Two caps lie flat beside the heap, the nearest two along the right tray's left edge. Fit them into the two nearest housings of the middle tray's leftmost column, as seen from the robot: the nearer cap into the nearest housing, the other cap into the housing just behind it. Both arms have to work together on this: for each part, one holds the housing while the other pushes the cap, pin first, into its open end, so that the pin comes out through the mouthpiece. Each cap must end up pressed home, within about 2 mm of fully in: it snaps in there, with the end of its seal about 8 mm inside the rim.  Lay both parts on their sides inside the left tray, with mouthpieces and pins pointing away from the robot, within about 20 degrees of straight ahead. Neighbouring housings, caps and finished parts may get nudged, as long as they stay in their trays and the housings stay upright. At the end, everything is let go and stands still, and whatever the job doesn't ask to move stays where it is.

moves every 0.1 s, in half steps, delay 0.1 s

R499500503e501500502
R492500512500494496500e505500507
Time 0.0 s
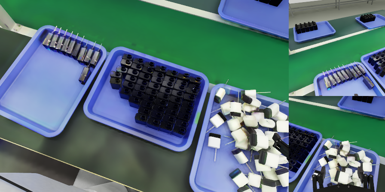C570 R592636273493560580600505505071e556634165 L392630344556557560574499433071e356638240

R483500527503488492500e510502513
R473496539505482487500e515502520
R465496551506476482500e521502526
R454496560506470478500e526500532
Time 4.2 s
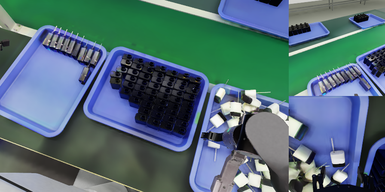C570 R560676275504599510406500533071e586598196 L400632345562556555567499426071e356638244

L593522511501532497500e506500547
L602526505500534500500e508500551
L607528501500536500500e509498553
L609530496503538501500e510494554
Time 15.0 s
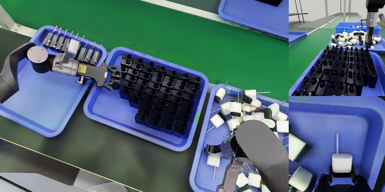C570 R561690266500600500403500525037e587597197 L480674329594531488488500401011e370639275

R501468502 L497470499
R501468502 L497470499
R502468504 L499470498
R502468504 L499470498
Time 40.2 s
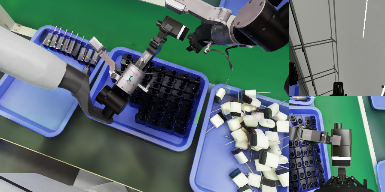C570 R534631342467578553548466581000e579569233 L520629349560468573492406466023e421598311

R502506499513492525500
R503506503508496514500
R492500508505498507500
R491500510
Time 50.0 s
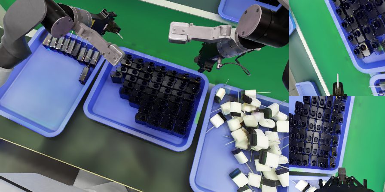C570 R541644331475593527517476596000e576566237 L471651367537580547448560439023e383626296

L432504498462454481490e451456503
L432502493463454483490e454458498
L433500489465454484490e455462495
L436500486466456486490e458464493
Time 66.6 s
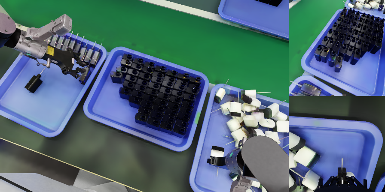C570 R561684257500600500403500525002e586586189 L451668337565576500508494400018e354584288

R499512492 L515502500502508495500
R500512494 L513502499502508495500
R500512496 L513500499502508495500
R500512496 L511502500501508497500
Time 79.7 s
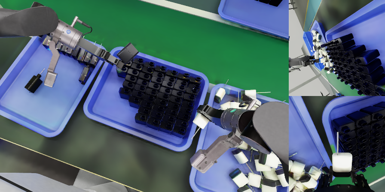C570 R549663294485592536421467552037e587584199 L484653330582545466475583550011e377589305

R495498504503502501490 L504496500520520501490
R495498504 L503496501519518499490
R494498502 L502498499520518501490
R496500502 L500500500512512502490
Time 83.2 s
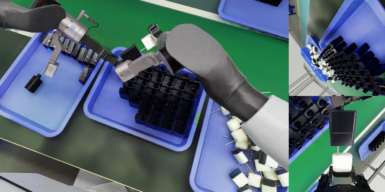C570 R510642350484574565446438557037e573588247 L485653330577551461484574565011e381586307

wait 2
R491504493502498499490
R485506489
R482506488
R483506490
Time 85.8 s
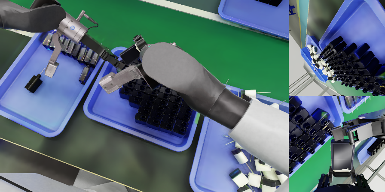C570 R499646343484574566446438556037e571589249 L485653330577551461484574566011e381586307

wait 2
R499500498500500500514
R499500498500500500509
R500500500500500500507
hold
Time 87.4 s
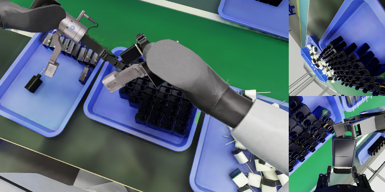C570 R503645345484574565445438556045e572589249 L485653330577551461484574566011e381586307

R507494506
R500496500
R500496500
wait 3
R498500501491490510460
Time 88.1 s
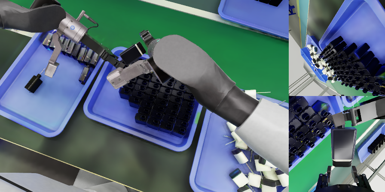C570 R504644346484574566446438556045e572588248 L485653330577551461484574565011e381586307

R496502502482480518460
R508502510479478522466
R508504508479478522485
R508504510479480522500
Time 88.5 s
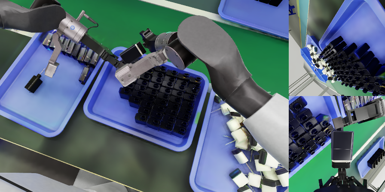C570 R502644345462578550445438556000e572589248 L485653330577551461484574565011e381586307

R505506507477478523500
R505506507477478523500
R506508508479478522500
R500508506485484515500
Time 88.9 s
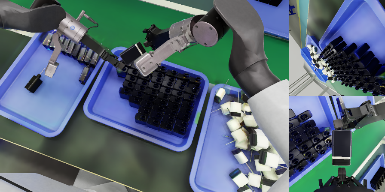C570 R502645345442576528445438556000e569591252 L485653330577551461484574565011e381586307

R500508504489492509500
R492506497493496505500
R490508496
R486508493
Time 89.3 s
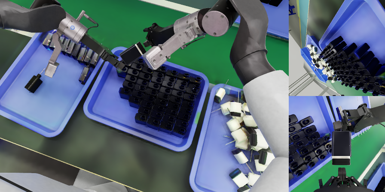C570 R501645345438575522446438557000e566592255 L485653330577551461484574565011e381586307

R488508492
R491508493
R493508494
R493506494
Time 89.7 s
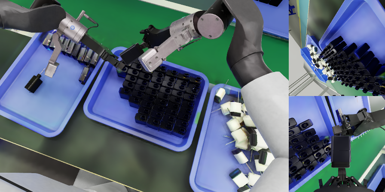C570 R499646344437575522446438556000e566593255 L485653330577551461484574565011e381586307

R493508494
R493508494
R495508493498498501500
R496508495
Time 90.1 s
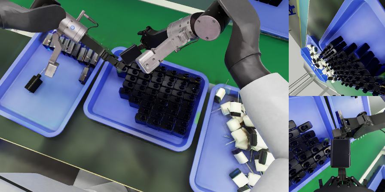C570 R497646343437574522446437556000e566593255 L485653330577551461484574565011e381586307

R496508495
R493508494
R493508494
R494508496
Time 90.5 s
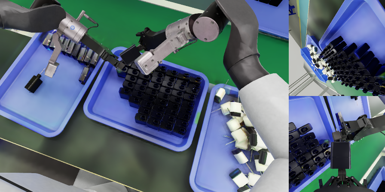C570 R496647343437574522446437556000e566593255 L485653330577551461484574565011e381586307

R493508494
R492508492
R495508493
R498508496
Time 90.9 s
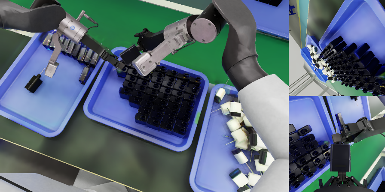C570 R495647342437574522446437556000e566594255 L485653330577551461484574565011e381586307

R502506499
R502506499
R502506499
R502506499
R502504499
hold
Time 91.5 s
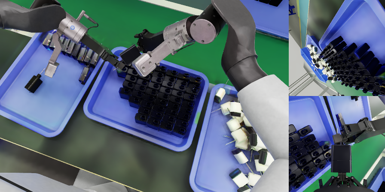C570 R495647342437574521446438556000e566594255 L485653330577551461484574565011e381586307

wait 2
R503500501500500500514 L490502496
R503498501500500500514 L480506489498498501490
R503496503500500500512 L472510490497492503490
R503494503 L470510491493488505490
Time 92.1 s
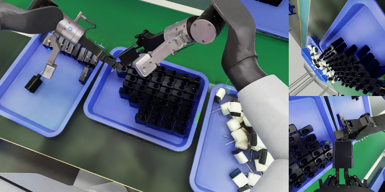C570 R496648342437575521446438557013e566594255 L482654329577551462482574564011e378586306

R504492505 L469510493489480509490
R504492505 L470510495486474514490
R502492506 L470508495485472515490
R502492504 L471508499485470515490
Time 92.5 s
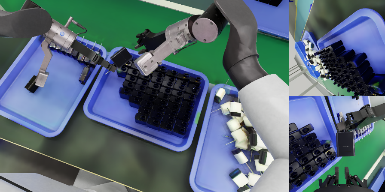C570 R497648342437575521446438557013e566594255 L477655328579554471466578553011e370586302

R502490504 L472510501485468515490
R504490505 L474508500483468516490
R504490505 L474506500483468516490
R502490506 L475506502485470517490
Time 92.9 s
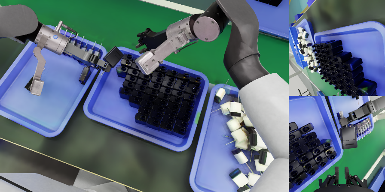C570 R497647343437575521446438557013e566593255 L473656329578559481449578535011e364584297

R502490506 L475508502485468517490
R502490506 L475508502485468515490
R504490505 L474508500485468515490
R502490506 L475506502485468515490
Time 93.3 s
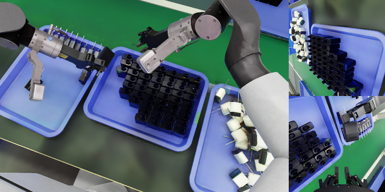C570 R498647343437575521446438557013e566593255 L467658330573568494433574509011e359582293

R502490506 L477506501483468516490
R502490506 L475506502483468516490
R504490505 L475506502485468515490
R502490506 L475508502485468515490
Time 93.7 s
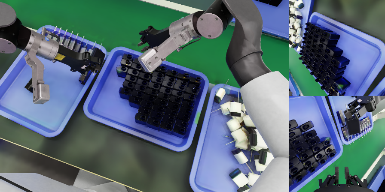C570 R499646344437575521446438557013e565593255 L463659331566575502426565483011e357581290

R502490506 L476508499485468515490
R502490506 L476508499484468513490
R504490505 L474508500486468512490
R502490506 L472510501486466512490
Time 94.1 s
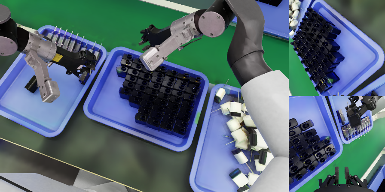C570 R500645344437575521446438557013e565593256 L458661331557582508427555458011e355580289

R502490506 L474512500487464510490
R502488504 L474512500486464508490
R503488503 L473514498485464506490
R504490505 L471514499487464505490
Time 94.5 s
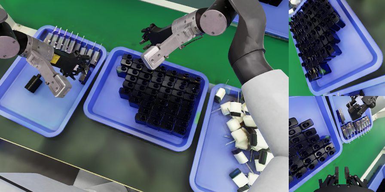C570 R500645345437575521446438557013e565592256 L453663332550586513437546438011e354581287

R505490507 L471514499490464506490
R502490506 L473516498489464505490
R502490506 L472516496487464505490
R504490505 L471516497487462505490
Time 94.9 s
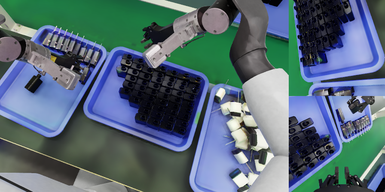C570 R501644345437575521446438557013e565592256 L447666332541589518457537417011e352581286

R504490505 L473514498489462505490
R502490506 L473514498487464505490
R502490506e499486503 L473514498487464505490
R502490506e499484503 L475514502490464506490
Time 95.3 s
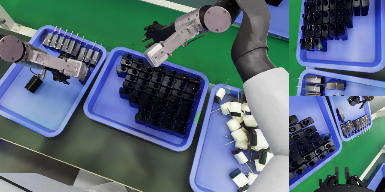C570 R502643346437575521446438557013e565591256 L441668332533592521481528406011e352582286

R504492505 L474516500488464507490
R504492505 L475516497487464505490
R502492504 L472514501489464505490
R503492503 L472514501489464505490
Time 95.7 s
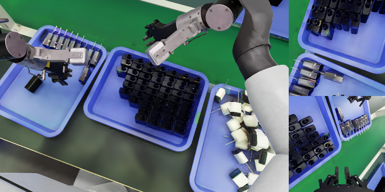C570 R503643347437575521446438557013e564590257 L436671332524595520506519402011e353583287

R503492503 L472516501487462505490
R504492505 L470516501488462507490e508496510
R502492506 L472516501490464506490e508494510
R502492506 L469514504490464506490
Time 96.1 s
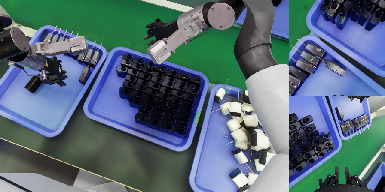C570 R504642347437575521446438557013e564590257 L431674332515597517532512406011e354584288

R504490505 L471514503488464507490
R504490505 L473514503488464507490
R502490506 L473514503489464505490
R502490504 L470516501489464505490e510482509
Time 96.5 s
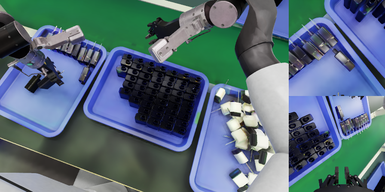C570 R505642348437575521446438557013e564589257 L426676332508599512553506415011e355585290

R502490504e499484503 L470516501488462507490e514474514
R502490506e497484503 L468512507490462508490
R507492506 L471514508490464506490
R504492505 L474516504490468506490
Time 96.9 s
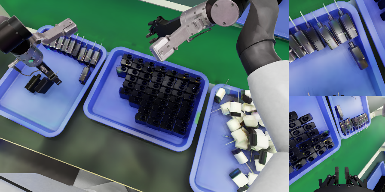C570 R505641348437575521446438557013e563587258 L420679332501600503576501435011e358582292

R502494504 L483510505495480504490
R501494502 L486512504495486504490e513484510
R501494502 L486516502493482503490e516486513
R503494501 L486512504495486504490
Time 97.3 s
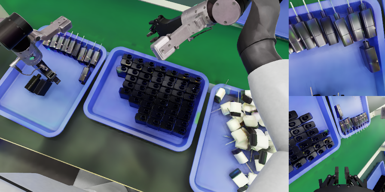C570 R506640348437575521446438557013e563587258 L417682332499600498584500446011e360580294

R503494503 L490514502495492504490
R503494503 L494516500494494502490
R502494504 L493520499494494502490
R499496503 L495516498495494504490
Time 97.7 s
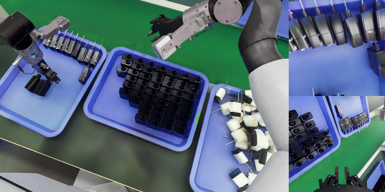C570 R507640349437575521446438557013e563587258 L416684333497600495586500450011e362580295

R501496502 L497514497
R501496502e498486501 L496514500
R501494502e498486501 L497516497496500502490
R503496501 L497514499
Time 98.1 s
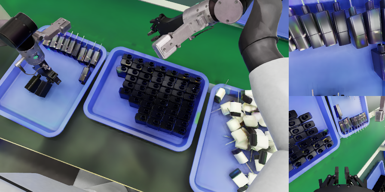C570 R506640349437575521446438557013e563586258 L416686333496600493587500451011e364580297

R503498501 L497512499
L497510497496500502490
L499510498
L499510498
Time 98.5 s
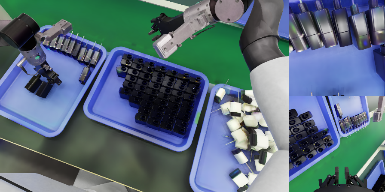C570 R507639349437575521446438557013e563585258 L415688333495599491587500451011e365581298

R500498500 L497510499497500503490
L497510499
R501498502 L497512499
L497514497496498502490
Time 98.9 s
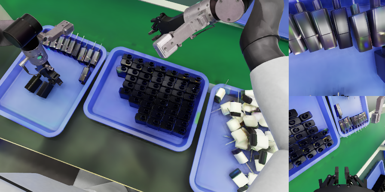C570 R507639349437575521446438557013e563585258 L416689333494599490587500451011e367581299

R503498501 L497514497
L496512495
L496512495
L497508497
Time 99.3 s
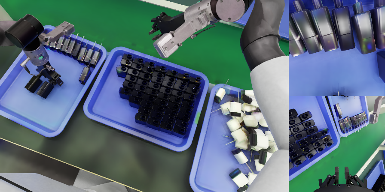C570 R507639349437575521446438557013e563585258 L416691333494599489588500452011e368582300

L497506497
L497504497
L497504497
L497504497
L497504497
L497504499
L499502498
hold
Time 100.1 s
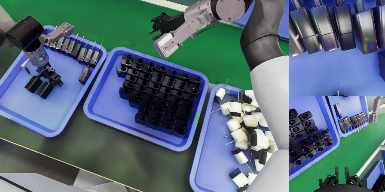C570 R507639349437575521446438557013e563585258 L415691333494599489588500452011e368582300

L499500498498500501514
L500500500498500501505
L501486502502500499500
L503474503
L504468505506500498500
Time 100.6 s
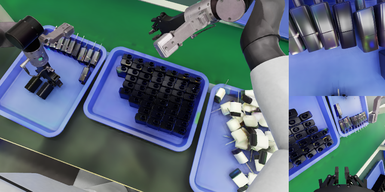C570 R507639349437575521446438557013e563585258 L415690332493599489588500452016e367581299

L507468506507502497500
L509468505508500494500
L513468505511500491500
L517468504513500490500
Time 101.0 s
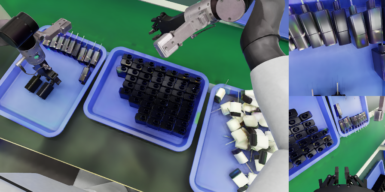C570 R507639349437575521446438557013e563585258 L416684333496600494587500451016e363580296

L519468503514500492500
L519468503514500492500
L517470504514500492500
L510482504508500494500
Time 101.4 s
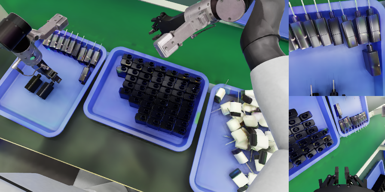C570 R507639349437575521446438557013e563585258 L419680332501600502587500452016e359579293

L506492504
L504496505
L504494505
L504496505
L503496503
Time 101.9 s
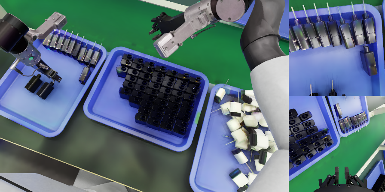C570 R507639349437575521446438557013e563585258 L419678333502600505587500452016e358579291

hold
hold
hold
hold
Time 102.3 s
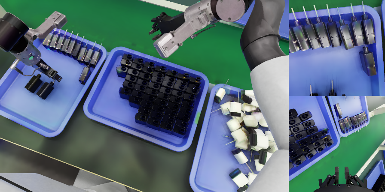C570 R507639349437575521446438557013e563585258 L420678333503600505587500451016e358579291

hold
hold
hold
hold
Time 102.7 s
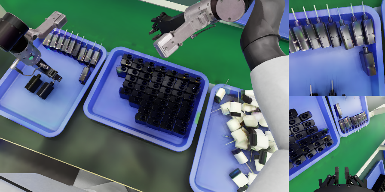C570 R507639349437575521446438557013e563585258 L420678333503600505587500452016e358579291

hold
hold
hold
hold
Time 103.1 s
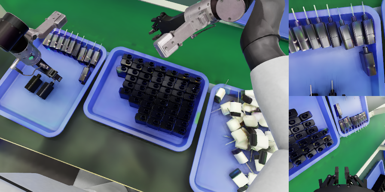C570 R507639349437575521446438557013e563585258 L420678333503600505587500452016e358579291

done
